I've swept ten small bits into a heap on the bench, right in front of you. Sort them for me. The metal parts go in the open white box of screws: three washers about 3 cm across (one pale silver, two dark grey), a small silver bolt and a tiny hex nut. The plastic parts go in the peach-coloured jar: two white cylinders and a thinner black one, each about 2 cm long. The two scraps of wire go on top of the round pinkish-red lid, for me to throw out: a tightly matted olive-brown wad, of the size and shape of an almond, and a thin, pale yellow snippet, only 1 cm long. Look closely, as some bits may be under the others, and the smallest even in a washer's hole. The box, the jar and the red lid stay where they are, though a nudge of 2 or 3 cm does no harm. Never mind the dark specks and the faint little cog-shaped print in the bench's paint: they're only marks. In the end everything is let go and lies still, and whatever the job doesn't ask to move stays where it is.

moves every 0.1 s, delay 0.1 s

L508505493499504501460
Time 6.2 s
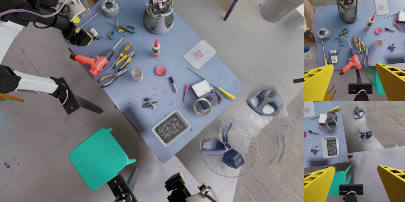C579 R532652198538588528554503416094 L432654348539588528558500419094

L517510486498508502460
L526516478497511503460
L530519476497513504475
L529519478497511504485
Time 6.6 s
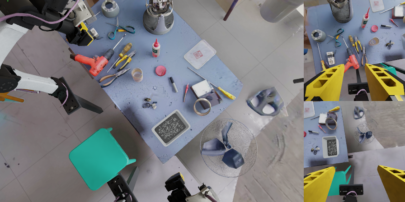C579 R532652198538588528554503416094 L438658342539590521548500413033

L529518479498511504500
L530518478498510504500
L530518478498510504500
L531519477498510505500
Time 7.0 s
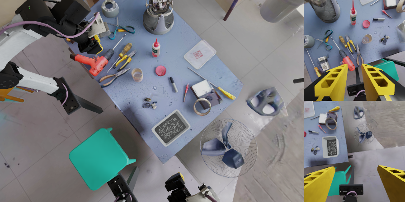C579 R532652198538588528554503416094 L448664334537592513536499407031

L531519477498509505500
L530518477499509505500
L530517477499509504500
L531515477500508503500
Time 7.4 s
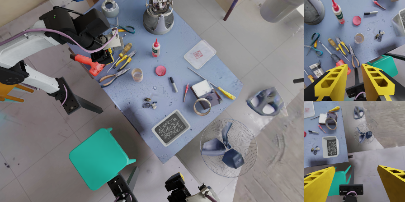C579 R532652198538588528554503416094 L457671325531595505524498403031

L531512478500508502500
L533511478501507501500
L534511478501507501500
L533511478501506501500
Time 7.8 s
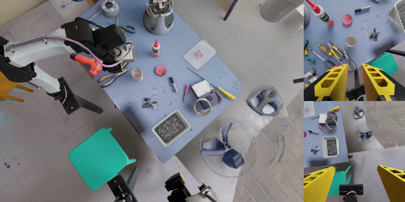C579 R532652198538588528554503416094 L466677317527596502514498401031

L533513477501506501500
L533513477501505501500
L532513477502505500500
L534513476502505500500
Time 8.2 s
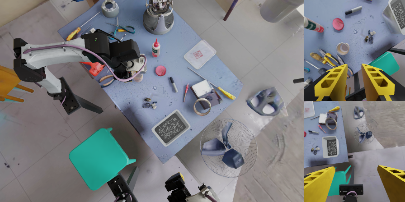C579 R532652198538588528554503416094 L476683309524597500506498400031

L533513476502505499500
L533513477501504499500
L533514477501504499500
L533515477501503499500
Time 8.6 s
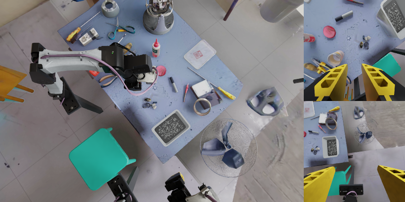C579 R532652198538588528554503416094 L486689301523597499499499400031

L533515477502503499500
L527523478502502501500
L522529480502502502500
L516530484502501504500
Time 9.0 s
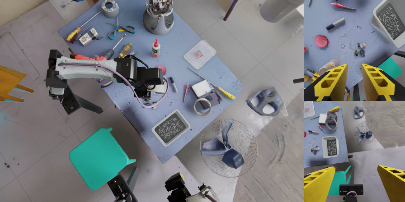C579 R532652198538588528554503416094 L495696294522597499495500400031

L509529491502500505500
L504525495502499505500
L500521499502499505500
L498519499502499505500
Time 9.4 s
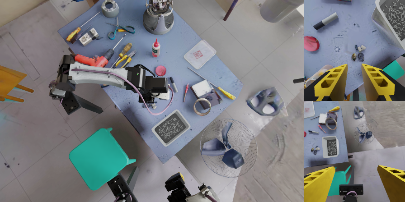C579 R532652198538588528554503416094 L497704292517598499495500400031

L497516499501499504500
L496516498501500505500
L495516498501500505500
L494517498501500505500
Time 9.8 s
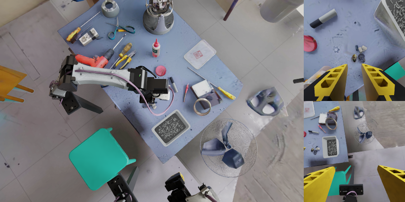C579 R532652198538588528554503416094 L497707292515599500495501400031

L494517498501500506500
L493517498501500506500
L493517498501500506500
L494514498501500505500
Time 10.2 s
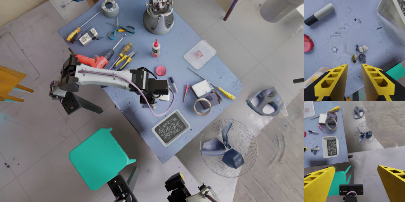C579 R532652198538588528554503416094 L496710292513599500495501400031

L494511498501500504500
L494510498501500504500
L494509498501500504500
L495508498501500504500
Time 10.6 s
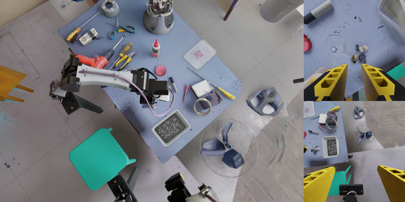C579 R532652198538588528554503416094 L496711292512599500495501400031

L495508499501500504500
L495508499501500504500
L495507498501500504500
L495507498501500503500
L495506498501500503500
L495506499501500503500
L495506499501500503500
L495506499501500503500
L495506498501500504500
L495506498501500504500
L495506499501500503500
L495506499501500503500
L495506499501500503500
L495506499501500503500
L495506498501500503500
L495505499501500503500
L495505499501500503500
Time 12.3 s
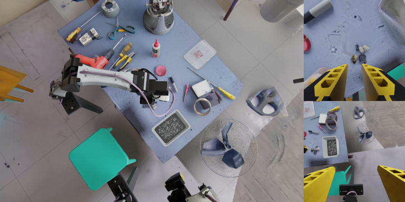C579 R532652198538588528554503416094 L496712291512599500495501400031

L495504500501500503500
L496505500501500503500
L496504500501500503500
L496504500500500503500
L496503500
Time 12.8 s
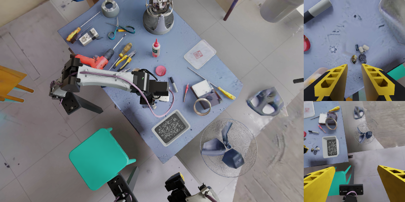C579 R532652198538588528554503416094 L495712292511599501495501400031

L496503499
L496503499
L495509500501502504500
L494516500501503506500
L493522500501505507500
L492525500501506508500
L491524500501507508500
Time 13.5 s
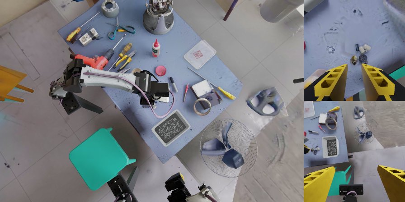C579 R532652198538588528554503416094 L494717292507600501493501400031

L491523501501508508500
L491522500501506508500
L491521500501504507500
L492519500501503506500
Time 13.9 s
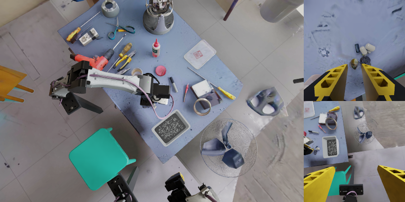C579 R532652198538588528554503416094 L493724292501600501488501401031

L493517500501502506500
L493516500500502506500
L494515500500502505500
L494514500500502505500
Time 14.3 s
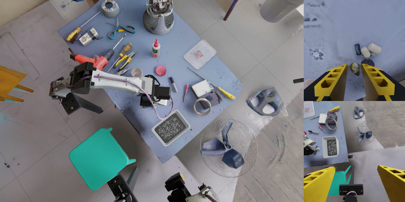C579 R532652198538588528554503416094 L492727292498600502488501401031

L493517500500502506500
L492518500500502506500
L492520500500502507500
L492520500500501507495
L492520500500501507495
L492520501501501506492
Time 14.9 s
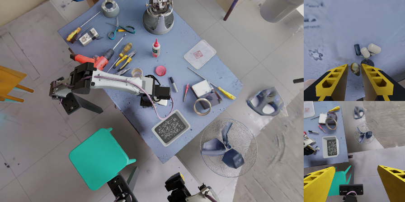C579 R532652198538588528554503416094 L492727292498600501487501401026

L491519501501501506492
L491519501501501506492
L491519501501501506492
L491519500500501506492
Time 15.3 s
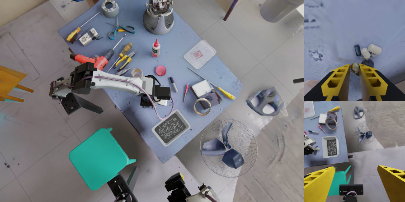C579 R532652198538588528554503416094 L492727292498600502487502401015

L490519500500501506493
L490519500500501507494
L490518500500501507495
L490518500500501507495
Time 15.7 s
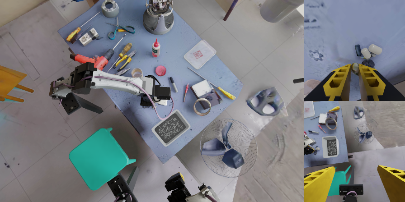C579 R532652198538588528554503416094 L492727292498600502487502401014

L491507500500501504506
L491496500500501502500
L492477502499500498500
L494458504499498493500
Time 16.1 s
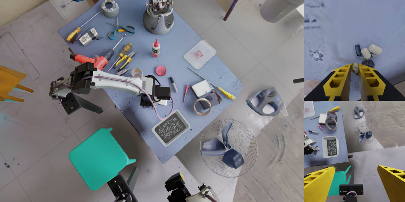C579 R532652198538588528554503416094 L492727292498600502487502401014

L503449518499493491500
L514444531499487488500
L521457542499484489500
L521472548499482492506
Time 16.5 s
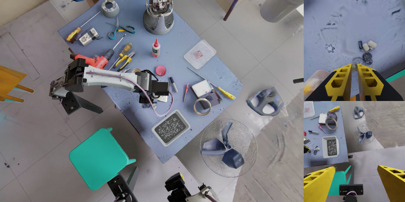C579 R532652198538588528554503416094 L495716298507600502495502400010

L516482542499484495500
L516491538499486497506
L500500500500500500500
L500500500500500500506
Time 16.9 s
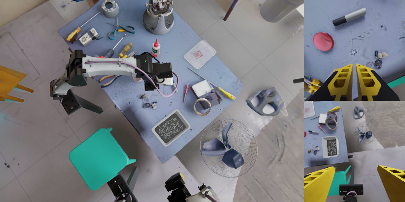C579 R532652198538588528554503416094 L501712310513599503510502400005

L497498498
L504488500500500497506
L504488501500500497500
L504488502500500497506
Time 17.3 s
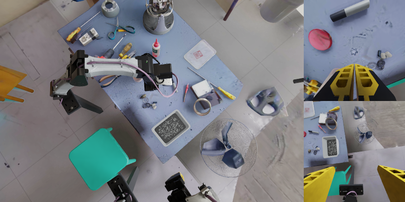C579 R532652198538588528554503416094 L499714309510599503509502400000

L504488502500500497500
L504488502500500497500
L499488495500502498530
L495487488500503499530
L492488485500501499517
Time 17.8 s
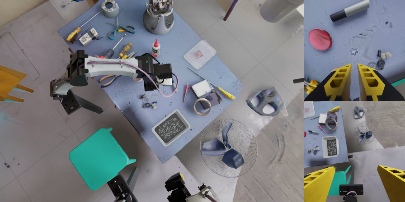C579 R532652198538588528554503416094 L499714308510599503508502400029

L490488483499498499500
L491487487498490498500
L494486491497483496500
L495487493497478495500
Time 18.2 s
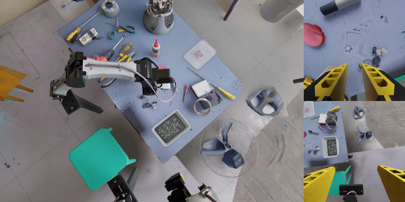C579 R532652198538588528554503416094 L496714304508600502514501401030

L496488492496475495500
L497488490496474495500
L498489490496474495500
L497489491495473495500
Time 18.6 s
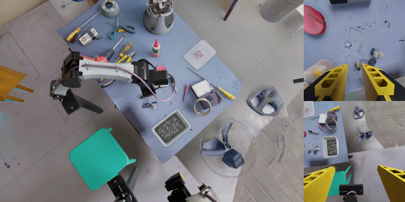C579 R532652198538588528554503416094 L494714301510600502537498407030

L497490492495473495500
L494492490496480497500
L493495488497488498500
L493496488498495499500
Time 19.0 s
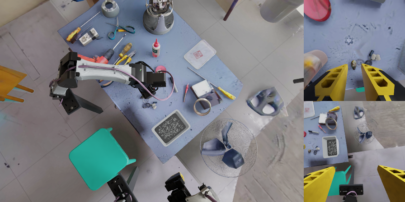C579 R532652198538588528554503416094 L492715298510599501555496417030

L493497491499498500500
L495497494
L495498496499499500500
L495499497499499501500
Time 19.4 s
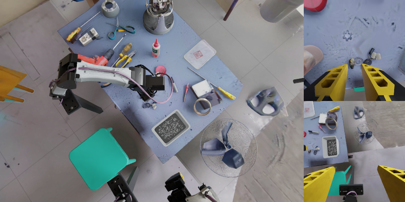C579 R532652198538588528554503416094 L490717296508600501556496417030

L495499496
L494501496499500502500
L495501496
L496499496
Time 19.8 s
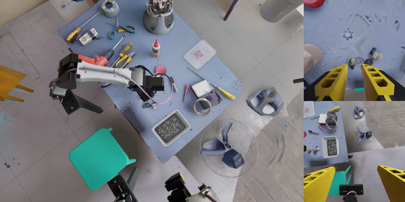C579 R532652198538588528554503416094 L490718296508600501557497418030

L496499496
L496499497
L496499497
L496499497
L496499497
L496499497
L497499497
L497499498
L497498498
L497499498
L497499498
L497499498
L497499499
L497499499
L497499499
L497499499
L497499499
L498499499
L499498500
L500498500
